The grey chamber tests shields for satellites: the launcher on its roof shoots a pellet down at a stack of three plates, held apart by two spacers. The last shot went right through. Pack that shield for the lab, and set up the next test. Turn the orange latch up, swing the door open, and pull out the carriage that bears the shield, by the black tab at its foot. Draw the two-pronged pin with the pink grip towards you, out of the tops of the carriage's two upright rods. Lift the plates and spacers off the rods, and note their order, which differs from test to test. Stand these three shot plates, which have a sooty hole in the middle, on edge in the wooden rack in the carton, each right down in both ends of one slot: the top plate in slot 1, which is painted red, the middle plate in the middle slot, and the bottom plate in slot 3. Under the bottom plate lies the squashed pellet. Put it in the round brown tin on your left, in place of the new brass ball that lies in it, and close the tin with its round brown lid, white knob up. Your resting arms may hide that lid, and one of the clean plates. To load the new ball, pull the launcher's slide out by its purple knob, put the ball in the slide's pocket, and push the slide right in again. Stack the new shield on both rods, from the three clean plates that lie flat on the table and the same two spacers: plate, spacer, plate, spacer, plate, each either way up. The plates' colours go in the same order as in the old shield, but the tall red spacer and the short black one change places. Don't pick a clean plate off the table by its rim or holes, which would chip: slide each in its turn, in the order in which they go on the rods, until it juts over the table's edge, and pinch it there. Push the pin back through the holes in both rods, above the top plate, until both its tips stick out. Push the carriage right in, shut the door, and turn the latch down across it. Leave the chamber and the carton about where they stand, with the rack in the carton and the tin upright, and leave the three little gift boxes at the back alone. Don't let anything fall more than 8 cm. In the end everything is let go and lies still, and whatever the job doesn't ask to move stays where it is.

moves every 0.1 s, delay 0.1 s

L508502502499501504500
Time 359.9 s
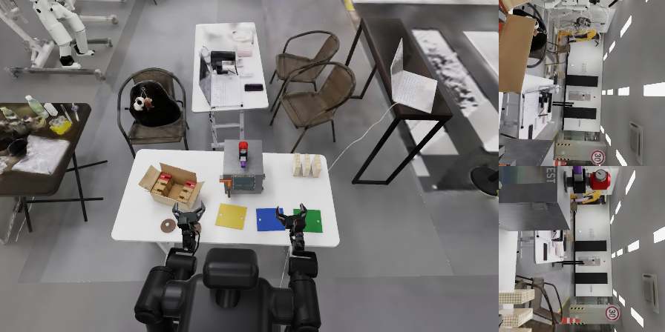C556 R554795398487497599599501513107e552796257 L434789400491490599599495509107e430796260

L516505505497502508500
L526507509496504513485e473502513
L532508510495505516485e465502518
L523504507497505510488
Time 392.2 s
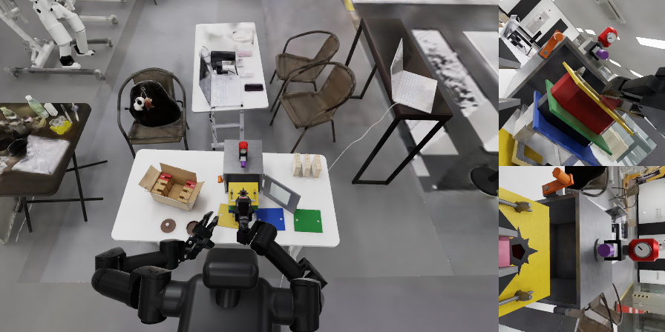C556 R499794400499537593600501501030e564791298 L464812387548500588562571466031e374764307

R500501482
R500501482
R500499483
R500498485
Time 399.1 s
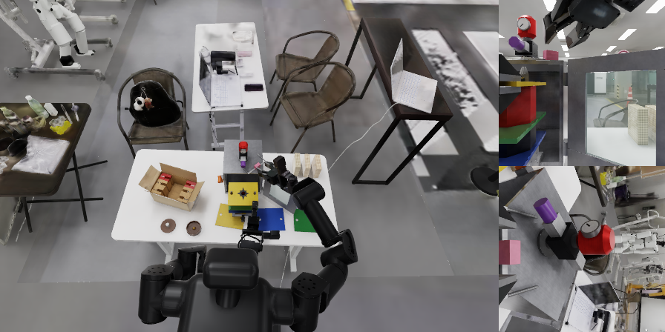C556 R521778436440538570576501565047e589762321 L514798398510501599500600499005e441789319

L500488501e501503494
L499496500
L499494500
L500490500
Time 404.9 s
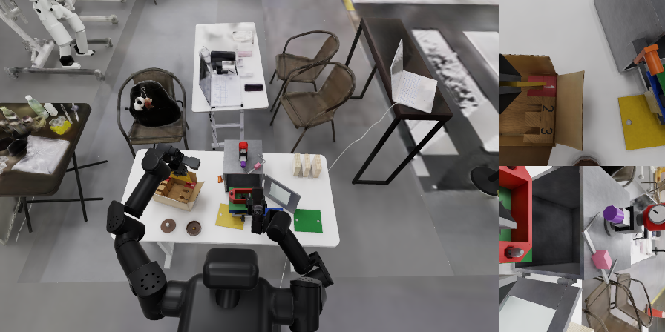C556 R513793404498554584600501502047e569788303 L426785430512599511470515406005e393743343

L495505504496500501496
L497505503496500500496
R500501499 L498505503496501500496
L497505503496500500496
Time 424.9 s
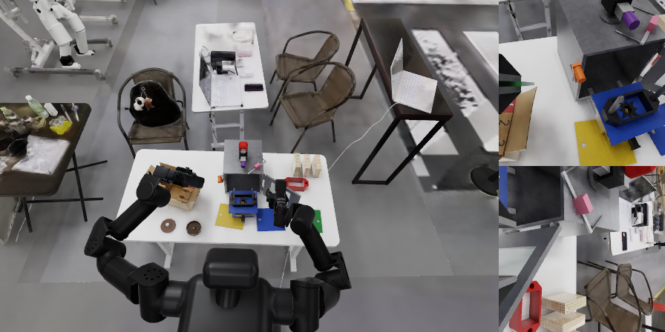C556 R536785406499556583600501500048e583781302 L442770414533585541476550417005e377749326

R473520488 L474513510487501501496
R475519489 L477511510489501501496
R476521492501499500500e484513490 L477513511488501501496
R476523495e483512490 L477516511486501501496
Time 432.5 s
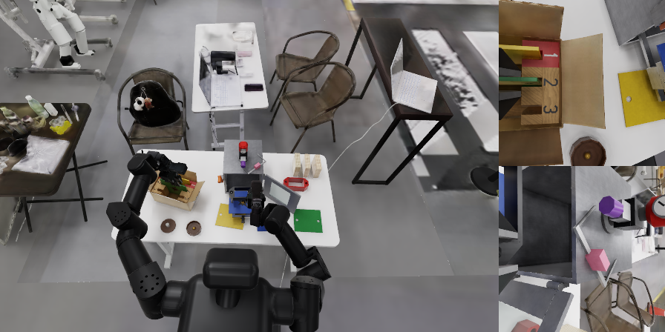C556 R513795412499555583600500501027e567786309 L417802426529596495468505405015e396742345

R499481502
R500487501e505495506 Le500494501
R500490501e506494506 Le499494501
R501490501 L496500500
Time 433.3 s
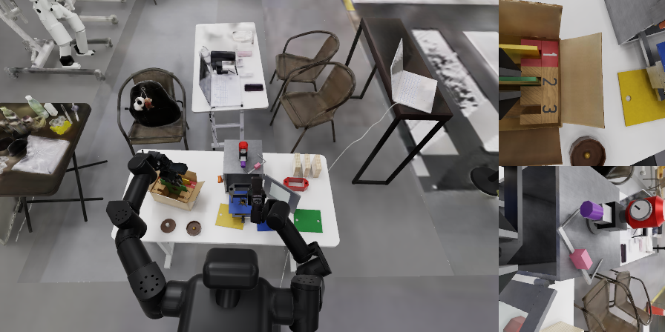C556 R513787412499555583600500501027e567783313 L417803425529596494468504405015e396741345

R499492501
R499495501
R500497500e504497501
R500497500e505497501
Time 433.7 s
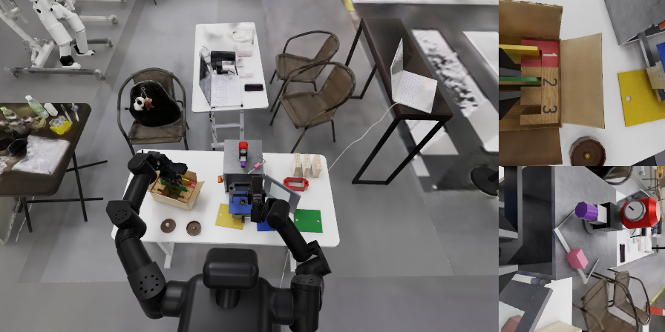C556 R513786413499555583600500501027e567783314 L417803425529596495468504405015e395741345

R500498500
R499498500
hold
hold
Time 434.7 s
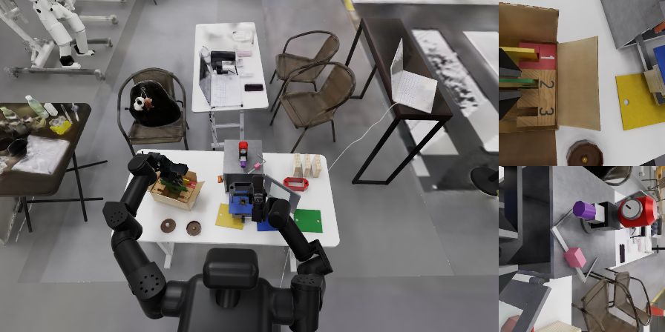C556 R515784413499555583600501501027e569781314 L419801424530595500470509405015e390741342

R530486514500503502490 L531493478511501498500
R530488513500503502490 L530493477511501497500
R531489514500503502490 L529495478511501497500
R533491514 L529496478511500497500
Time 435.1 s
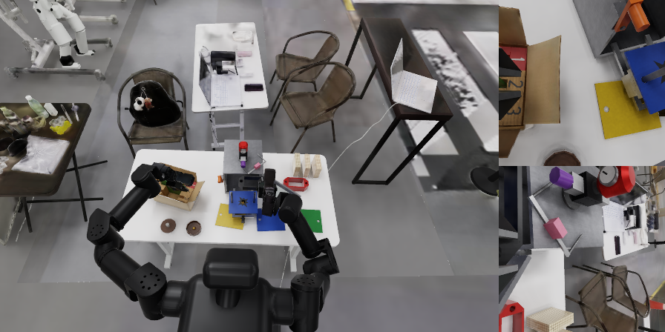C556 R527779418500555584600504498027e575778315 L430798417534593516472526408015e377741330

R534490515500503501490 L530496478511500498500
R535492515500503501490 L529498479512501498500
R534495515500502502490 L530500480512501497500
R535496515500503502490 L529503480511500497500
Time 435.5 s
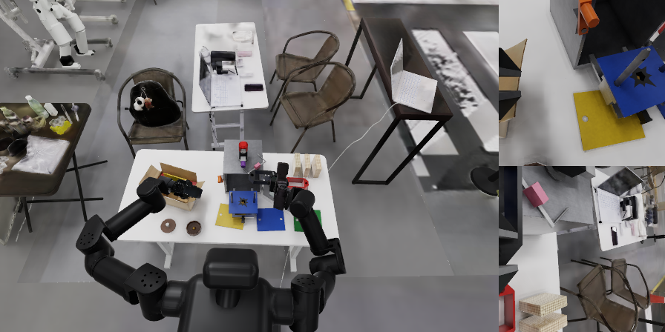C556 R540776423501555583600506495027e581774316 L442796409538586533474544414015e371741322

R535499515500503501490 L529505481511500498500
R535501515500503501490 L529508481511500498500
R535503515500503501490 L529509481510501497500
R534507514500503501490 L528510482510501497500
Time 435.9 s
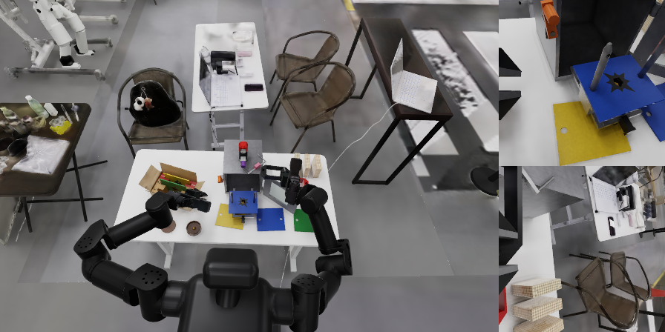C556 R554776429502555583599508492027e586770315 L453797403541577548477560423015e369743318

R534512512 L528511483510500498500e505519496
R533514511499502500490 L529512482510500498500e507522498
R531520508e505500494 L530512483510501496500
R528524506500502500490e504503492 L528513484509501497500
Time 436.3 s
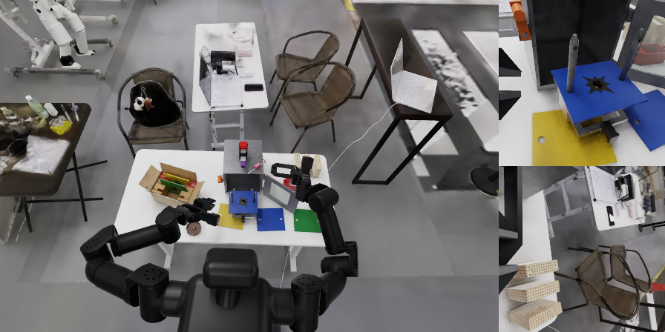C556 R567780434504555583599509489027e590768313 L464800397544566561480573435015e371750317

R527528504 L527514485509500497500
R526530501499502499490 L528513485509500497505
R523532498 L527514486508500498505
R521534497 L527513486509501497500
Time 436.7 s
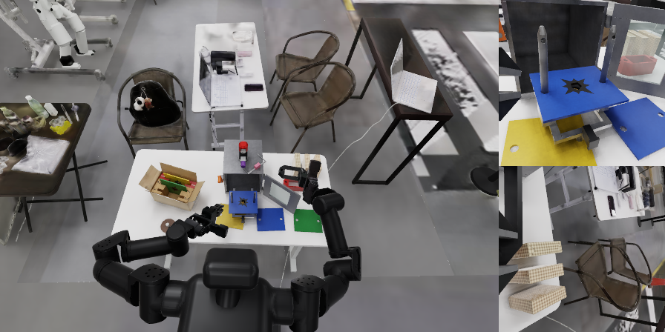C556 R578790435506554584599509487027e592769310 L474804393546554571484583447017e376758317

R521535494499500498490 L525514488509501497500
R520534491 L523516489508500498500
R517535490 L523514490508500498500
R517535489499499498490 L523514490508500498500
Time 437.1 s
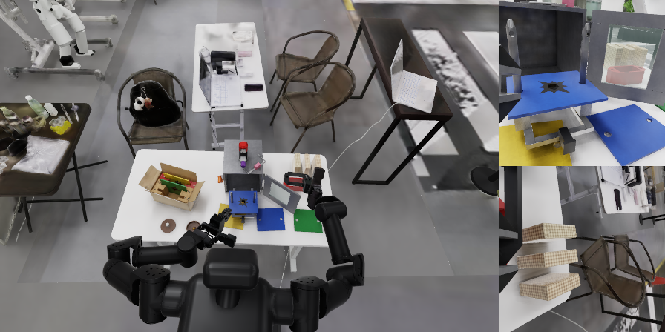C556 R585802433507554584599507487027e594771304 L483809389548540578488591460019e383767318

R515536488 L522514492508500498500
R515536487499499498490 L522514492508500498500
R512537487499499498490 L523514494510500497500e524525492
R512537488498499498490 L526516494510500497500e527526491
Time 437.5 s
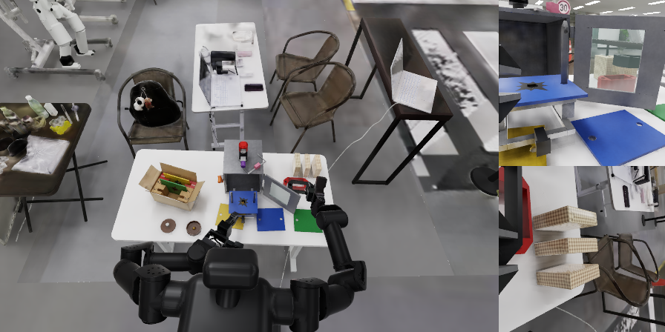C556 R591815429507554584599504489027e595772300 L492813386549527583492596474019e391776317

R507527491 L517514496506499498500
R504524494499499499490 L514510499506499498500
R503524495500498498490 L514508502508500498500
R502525493 L514508501506500499500
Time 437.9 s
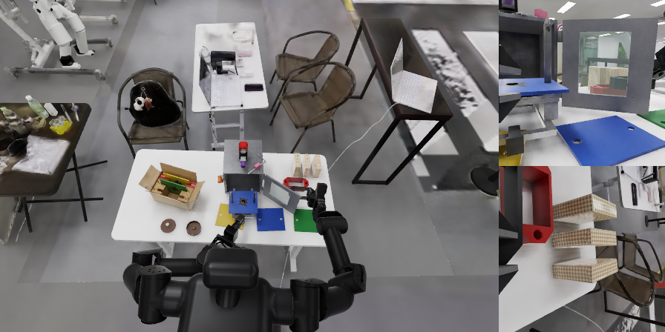C556 R594826426506554584600502491027e595774298 L499817386550515586496599486019e399783314

R501520496499499500490 L511507502505500499500
R500517498 L510505502504500498500
R500515498 L507505502503499499500
R500511499 L506503502503499499500
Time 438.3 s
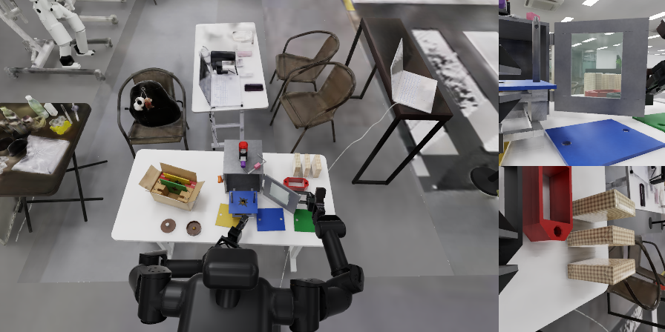C556 R594833425506555583600501492027e593776297 L503820387550507586497600493019e404786314

R500507500 L504502500
R500506500 L504502501501500499500
R499506500 L505501502502500499500
R499508500 L505502503503500499500
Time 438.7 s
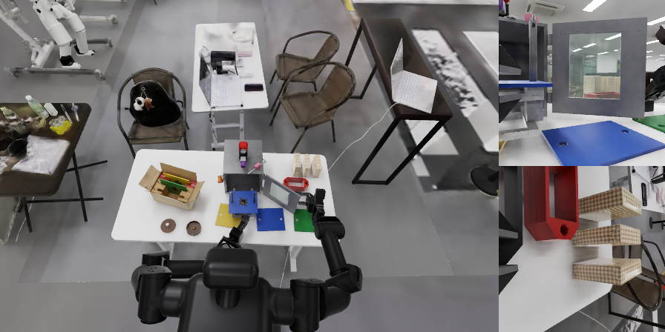C556 R595836425506555583600501492027e592776298 L505821387549504587499600496019e407787313

R499505500 L504501502
R500502500500499500519 L503502502501500500500
R500501500500499499519 L504501502502500499500
R501501500500500499516e497503499 L504500501
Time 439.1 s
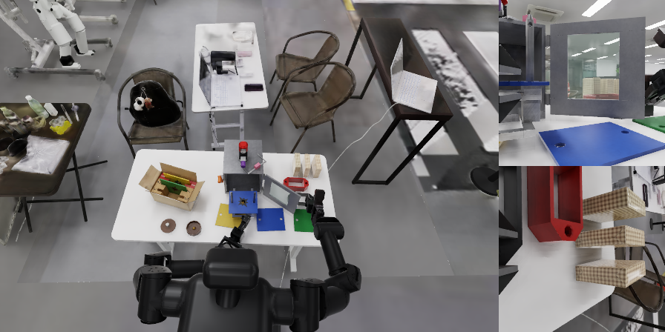C556 R594838425505555583600501493034e591777298 L506821388550501587499600500019e409788313

R501501499500500500505e496504499 L502500500
R499503498
R500502498
hold
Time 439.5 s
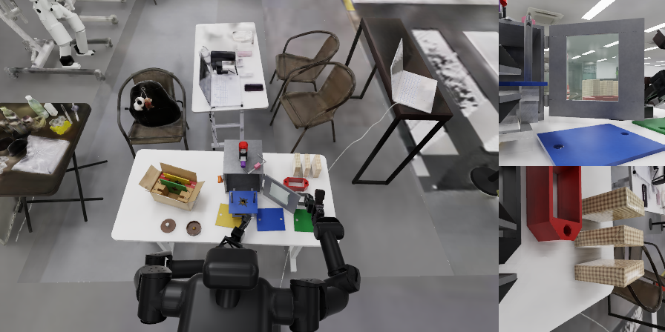C556 R594838425505555583600501493044e590778298 L507821388550500587500600500019e409788313

hold
hold
hold
hold
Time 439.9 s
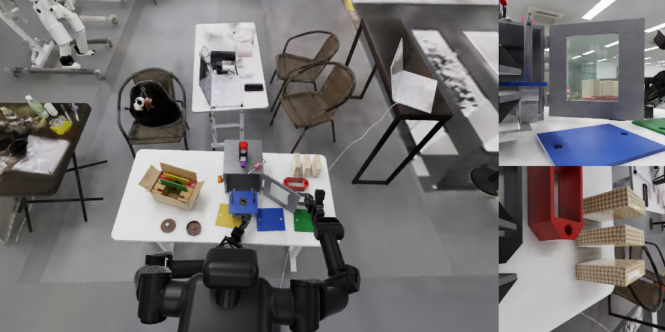C556 R594838425505555583600501493044e591778297 L507821388550500587500600500019e410789313

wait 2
R500491494 L502500506500497500500
R499482487 L504500512500495500500
R502478484 L505500514500495500500
R501480483 L504501515500494501500
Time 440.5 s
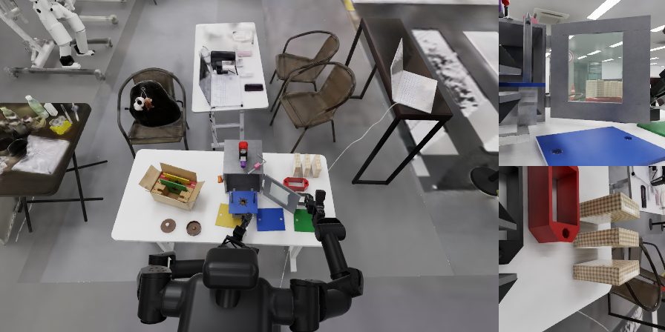C556 R594833421505555583600501493044e593777294 L508821391546500589500600500019e414790314

R501489490 L504500515500494500500
R501497497 L505499514500495500500
L502499509500497500481
L501499503500499500481
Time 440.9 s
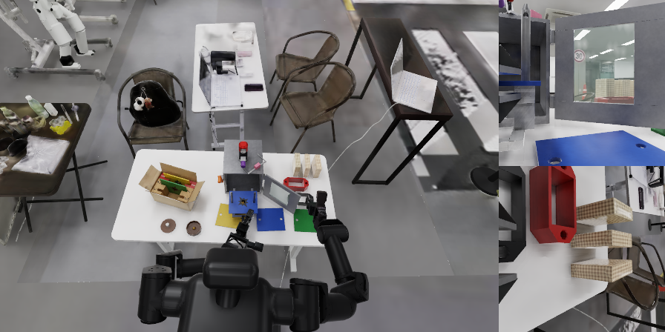C556 R594829418505555583600501493044e596775290 L510821396539500592500600500015e420791315

L499500501500500500490
hold
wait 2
L499490501
L499479501
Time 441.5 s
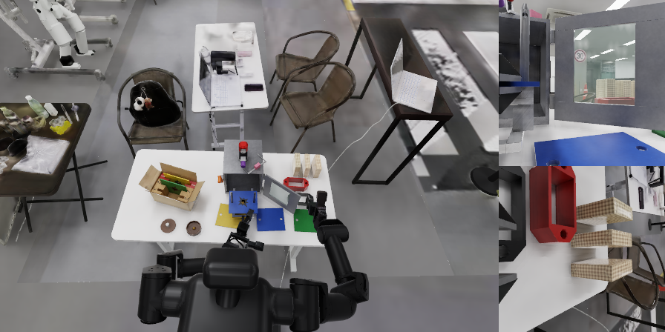C556 R594829418505555583600501493044e596775290 L510821396539501592500600499005e420791315

L500472501
L500472501
L500472501
L500472500
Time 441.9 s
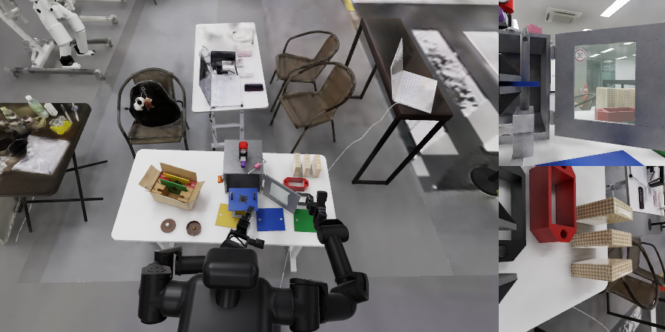C556 R594829418505555583600501493044e596775290 L510811396539501592500600499005e418789318

L500472500
L500472500
L500482501
L500484501
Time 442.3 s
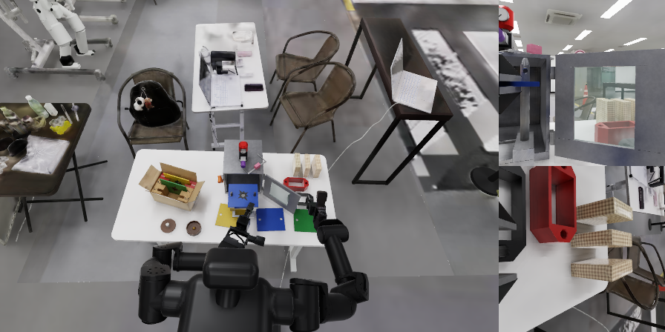C556 R594829418505555583600501493044e596775290 L510801396539501592500600499005e416786322

L500484500
L500481500
L500489500
L500492500e500502498
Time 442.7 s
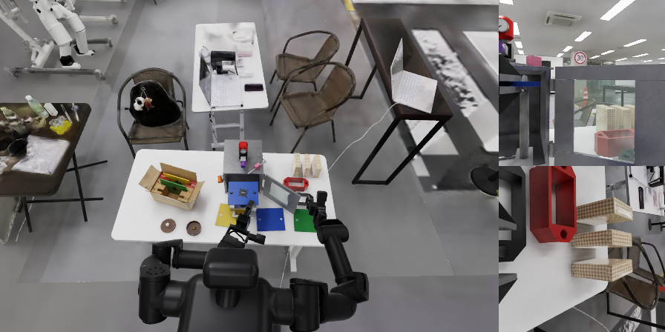C556 R594829418505555583600501493044e596775290 L510796396539501592500600499005e415784324

L500492500e500502497
L499492500
L499491501
L499490501
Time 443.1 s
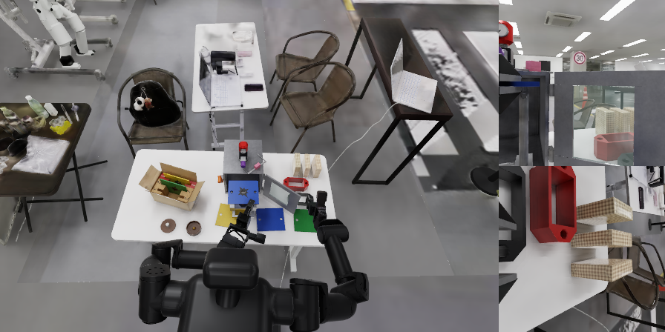C556 R594829418505555583600501493044e596775290 L510793396539501592500600499005e415784324

L500491500
L500493500
L500496500
L500498500e500503496
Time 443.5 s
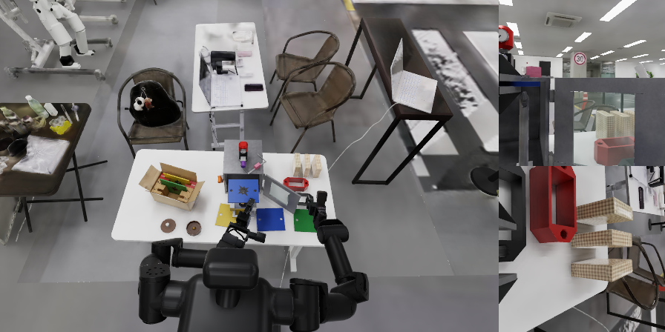C556 R594829418505555583600501493044e596775290 L510790397539501592500600499005e415784325

Le500503496
hold
hold
hold
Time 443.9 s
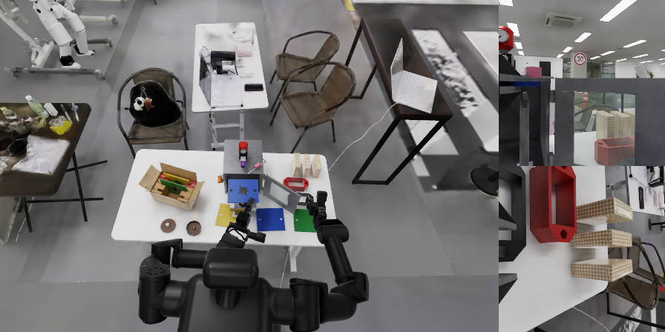C556 R594829418505555583600501493044e596775290 L510790397539501592500600499005e415784324

hold
hold
hold
hold
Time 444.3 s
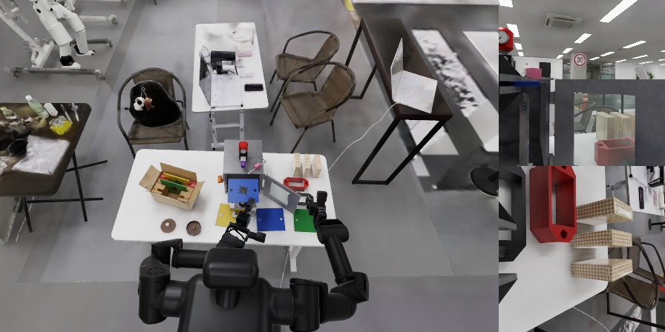C556 R594829418505555583600501493044e597775290 L510790397539500592500600500005e414783324

R498488501 L492491498497501501496
R495475503500498501500 L484481497493502503496
R493457506502496502500 L470468497489503503496
R492447508503496502500 L463463495486504503496
R492450508503497501500 L463467496487503503496e457472501
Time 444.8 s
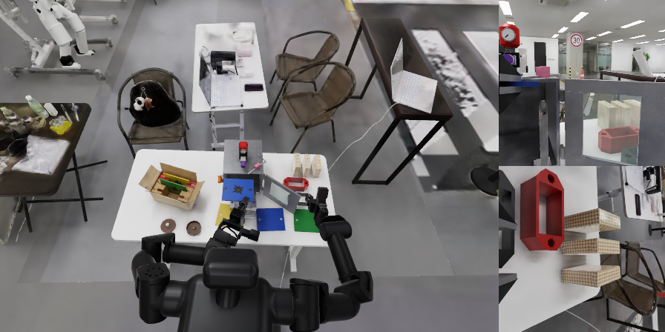C556 R591818419501555583600503497044e599772290 L502783395542516589495599485005e405777328

R491458507503497501500 L467473498489503502496e464478494
R490462506503497501500 L468479498490502501496
R495476504 L479485500495500501496
R491477504502499501500 L480486500494501501496
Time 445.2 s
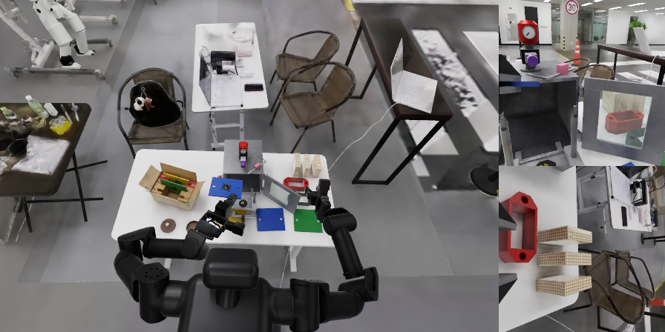C556 R588803421497553585600505501044e602768292 L489775394544533584490594469005e389766327

R484473503502498501500 L473489499489502501496
R480464506504497501500 L466482502490501501496
R488478504503498501500 L479487501495500501496
R483483503503498501500e494506504 L479490502495500501496
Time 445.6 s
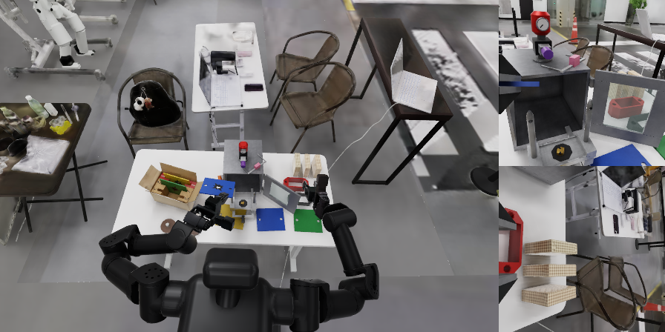C556 R582793422494550586600506504044e602767293 L479771394545545577487589456005e380758323

R474482502503498501500 L473494500489502501496
R468477503504498501500 L465489504489501501496
R480484502503499500500 L478490504495500501496
R477489501503498500500 L478494505495499501496
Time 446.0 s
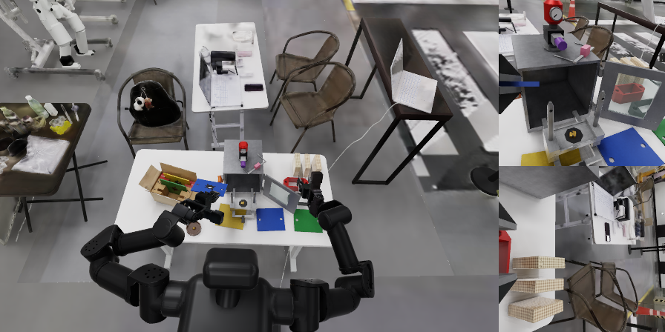C556 R573786423492547588600506506044e600769296 L469769394546556569484581444005e372750318

R470490501503498501500 L473499503489501501496
R463487502504498501500 L465495507489500502496
R477491501503499500500 L477495506494500501496
R476493501503499500500 L479497507494500501496
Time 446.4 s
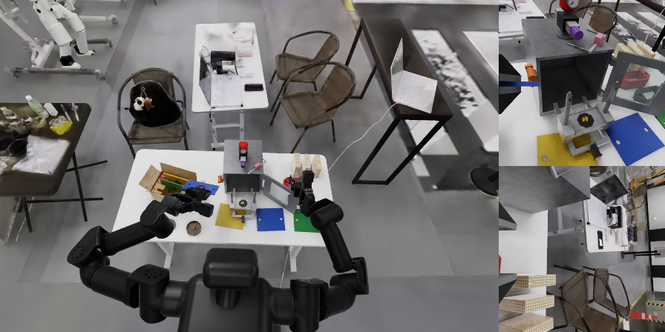C556 R562782424490543590600506508044e596772298 L459768395545566560481572434005e367744313

R469493501504499500500 L474501506490501502496
R460492501505498501500 L467499510489500502496
R476495501503499501500 L479498508494500501496
R475496501503499501500 L479500509494500501496
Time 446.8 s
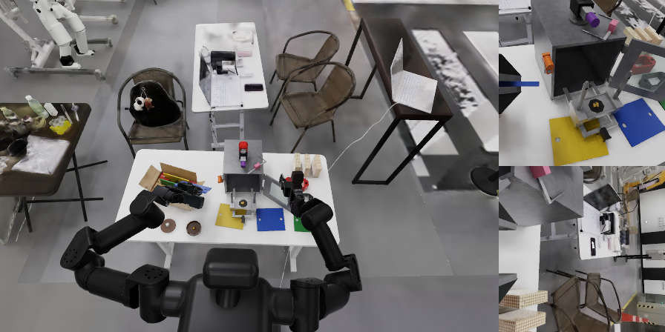C556 R551780425490539591599505509044e592775301 L449769398545575549478562425005e365740312

R469494501504499500500 L475505508489501501496
R460495500504498500500 L468504513488500501496e503504506
R476495501503499500500 L481501509493500500496e503505505
R475496501503499501500e484509505 L483504510493500500496
